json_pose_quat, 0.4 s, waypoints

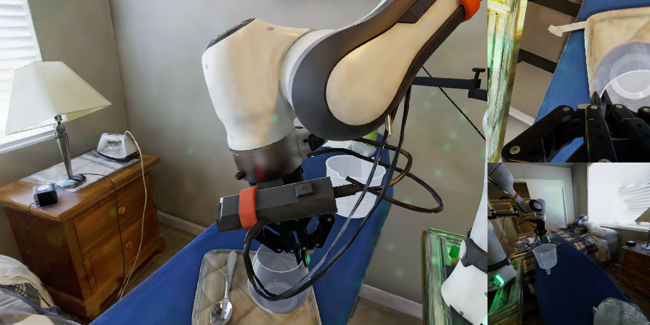R 300 207 88, -28 -14 -95, 91 28 -31, 6. Camera 211 595 425, 40 -82 -41, -90 -44 1
{"arm": {"position": [0.300, 0.207, 0.088], "rotation": [0.072, -0.583, -0.796, 0.144], "gripper": 0.006}}

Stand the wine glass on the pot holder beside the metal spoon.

{"arm": {"position": [0.301, 0.216, 0.095], "rotation": [0.075, -0.587, -0.794, 0.140], "gripper": 0.000}}
